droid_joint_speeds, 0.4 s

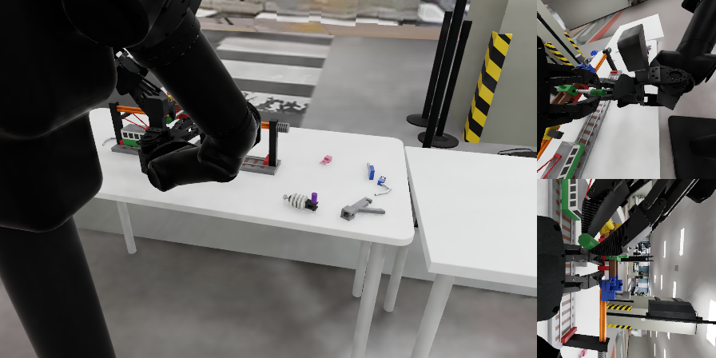R joints -29 -19 80 -72 -36 -25 -63, 569 -46 143, 100 -6 1, -6 -100 -1, 12. L joints -75 42 -93 -96 -31 -23 -35, 483 -2 182, 22 -57 -79, 5 82 -57, 15. Camera -420 -484 559, 84 19 -50, 22 -98 1

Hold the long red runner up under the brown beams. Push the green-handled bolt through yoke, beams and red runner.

[-0.01, -0.01, 0.00, -0.03, 0.00, 0.02, -0.01, 1.00, 0.00, 0.00, 0.00, 0.00, 0.00, 0.00, 0.00, 1.00]
